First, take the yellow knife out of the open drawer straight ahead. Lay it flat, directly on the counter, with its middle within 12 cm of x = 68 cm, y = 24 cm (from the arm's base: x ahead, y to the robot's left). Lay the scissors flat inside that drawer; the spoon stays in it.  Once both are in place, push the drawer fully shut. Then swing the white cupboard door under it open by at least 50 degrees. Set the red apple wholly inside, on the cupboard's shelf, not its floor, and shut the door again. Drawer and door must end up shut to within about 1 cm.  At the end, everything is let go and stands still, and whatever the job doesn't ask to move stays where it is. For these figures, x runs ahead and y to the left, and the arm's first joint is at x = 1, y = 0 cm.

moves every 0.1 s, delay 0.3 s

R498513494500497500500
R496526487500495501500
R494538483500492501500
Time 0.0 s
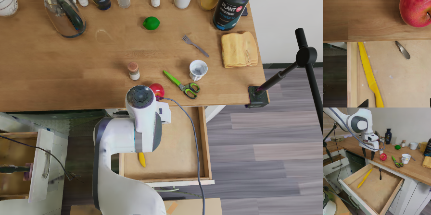C573 R483710294496600501600503502080e490595185

R492544480500491501500
R491545480500490502464
R491544481500490502464
R491543481500490502479
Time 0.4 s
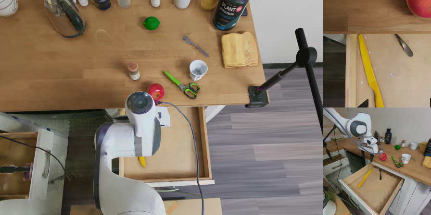C573 R482719289497600500600503507080e490595187

R491543481500490502500
R491543481500490502500
R491543482500490502500
R494530488501493502500
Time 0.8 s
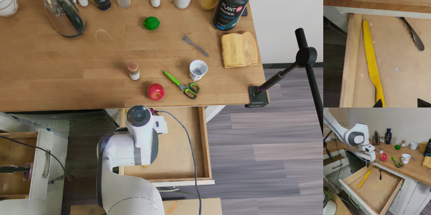C573 R479732282496600499599504516045e490596192

R494528490501494502500
R495525491501494502500
R495524491501494501500
R496519493500495501500
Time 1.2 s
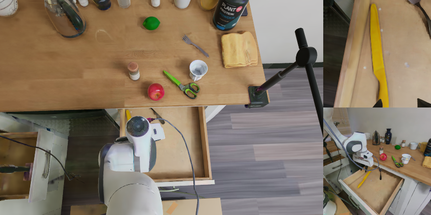C573 R477743277495600498597505524045e489596198

R496517495500496501500
R496514496501496501500
R497513497501496501500
R497512496501497501500
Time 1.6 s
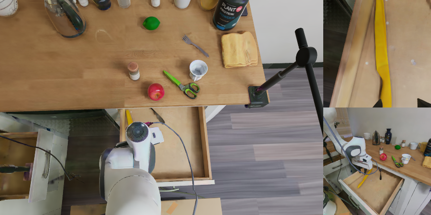C573 R476749274495600497596506528045e489597203

R497511497501497501500
R497510497501497501500
R497510497501497501500
R497508498501497501500
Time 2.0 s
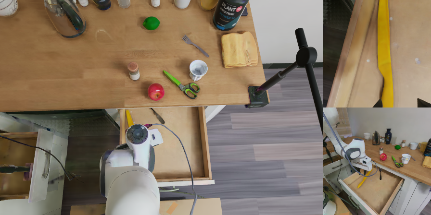C573 R476753273495600497595506530045e489598206

R497506499
R498503500
R498502501
R498501501
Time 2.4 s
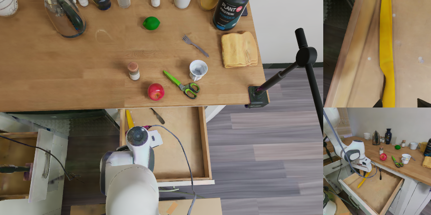C573 R475755272494600497595506532045e488598209

R498501501
R498501501
hold
hold
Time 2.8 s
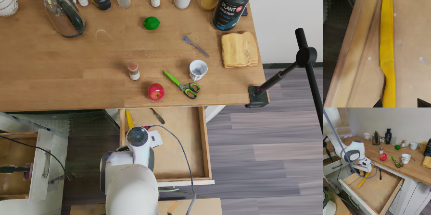C573 R475755272494600498594507533045e488599209

hold
hold
hold
R499511503
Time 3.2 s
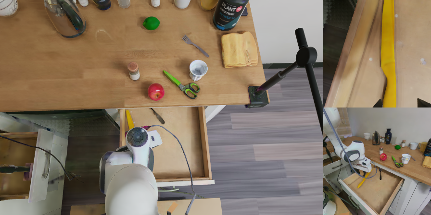C573 R475756272494600498594507533045e488599210

R497523506
R495534508
R493541510
R494533510
R495532509
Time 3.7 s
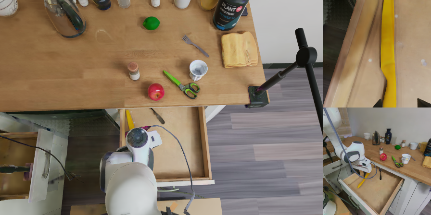C573 R475759272494600499594506533045e487601214

R496528508
R497526507
R498519506
R498517506
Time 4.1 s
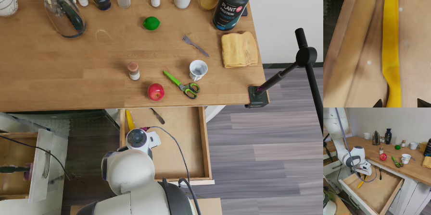C573 R473768273494600498594506533045e486606226

R498514506
R498513505
R499512505
R499512505
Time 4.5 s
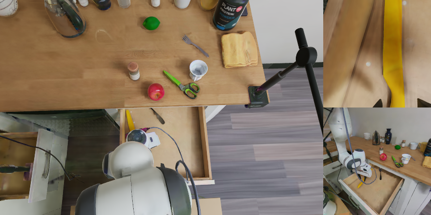C573 R473774273494600498594506533045e486609232

R499512505
R499511505
R499509505
R500506505
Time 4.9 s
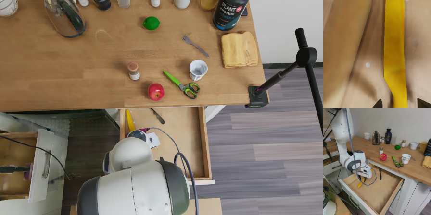C573 R473777273494600498594506533045e485612236

R500503505
R500501505
R500500505
R500500505
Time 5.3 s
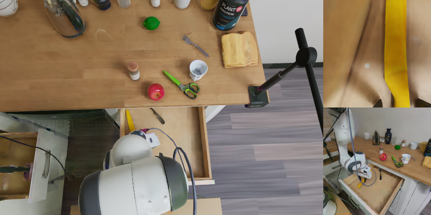C573 R472779273494600498594506533045e485613238

R500500504
R501501502
hold
hold
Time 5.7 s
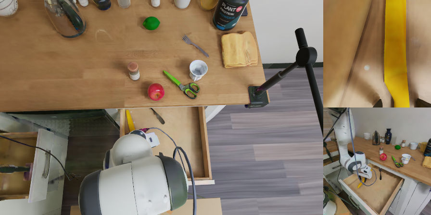C573 R472779275494600499594506533045e485614238

hold
hold
hold
hold
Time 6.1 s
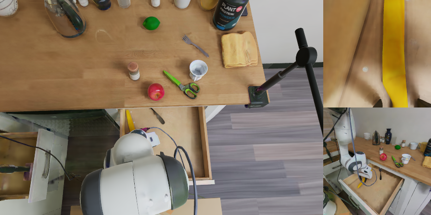C573 R473779275494600498594506533045e486614238

R500499499499500500460
R500499499499500500460
R500499500500500500472
R500499500500500500478
R500499500500500500478
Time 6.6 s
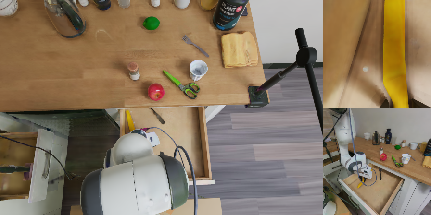C573 R472779275494600498594507533023e486614238

R500499500500500500478
R506489498500498500490
R513479496500497500490
R529462491500489500490
R543447487501482500490
R550440483501477500490
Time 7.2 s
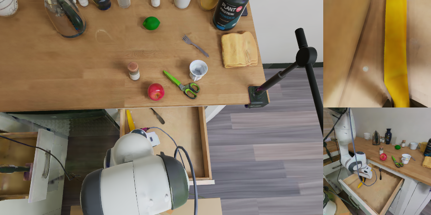C573 R473779275493600497594507534023e487612236

R552438480502474499490
R535431480502479498490
R518424481502484498490
R495417485503490498490
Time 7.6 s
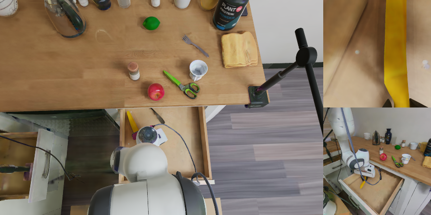C573 R486766273492600495585509552023e492605223

R482413488504495499490
R473414492504497499490
R470417495504499499490
R465428511504499499490
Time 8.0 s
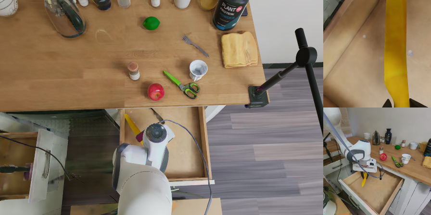C573 R489746270493599492578510562023e489597198

R461438527504498499490
R463458537503497499490
R466476541501497499490
R471491543500497499490
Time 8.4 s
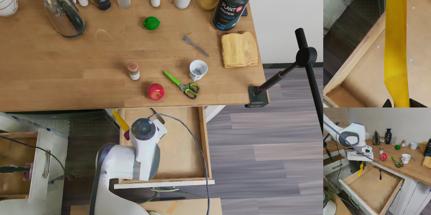C573 R480723272495600495574507567023e484596177

R474500546499497499490
R475504549498497499490
R475505551499497499490
R475505552499498499490
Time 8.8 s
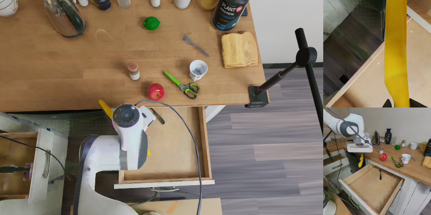C573 R471716283496600498570505571023e484596180

R475505552500498499490
R475504553500497499490
R474504552500497499490
R474504552500497499490
